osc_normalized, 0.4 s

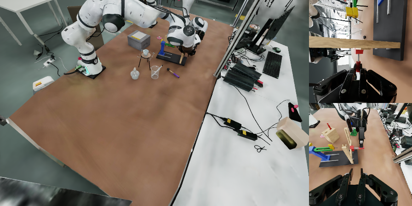R 679 -109 186, -2 58 -82, 100 4 0, 30. L 692 55 125, 4 -94 -34, -5 34 -94, 15. Camera 860 -1147 876, -22 54 -81, 89 46 7

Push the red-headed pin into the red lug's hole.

[0.000, 0.000, 0.000, 0.000, 0.000, 0.000, 0.33, -0.091, -0.010, -0.001, 0.000, 0.000, 0.000, 1.00]
